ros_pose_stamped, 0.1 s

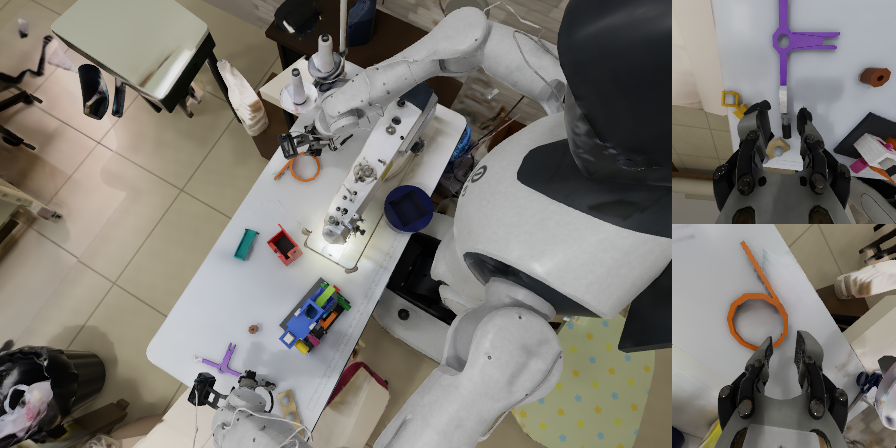R 567 -64 67, 42 21 -88, 75 -63 20, 31. L 347 615 60, 24 5 -97, 19 -98 -1, 34. Camera 237 308 1017, 12 -21 -97, -87 -50 0
right_pose: {position: {x: 0.5666, y: -0.0644, z: 0.0669}, orientation: {x: -0.870, y: -0.430, z: -0.240, w: 0.004}}
right_gripper: {position: 0.0309}
left_pose: {position: {x: 0.3468, y: 0.6148, z: 0.0597}, orientation: {x: -0.988, y: -0.093, z: -0.123, w: 0.016}}
left_gripper: {position: 0.0336}

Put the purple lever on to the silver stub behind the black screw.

right_gripper: {position: 0.0321}
left_pose: {position: {x: 0.3486, y: 0.6174, z: 0.0371}, orientation: {x: -0.989, y: -0.088, z: -0.116, w: 0.020}}
left_gripper: {position: 0.0296}
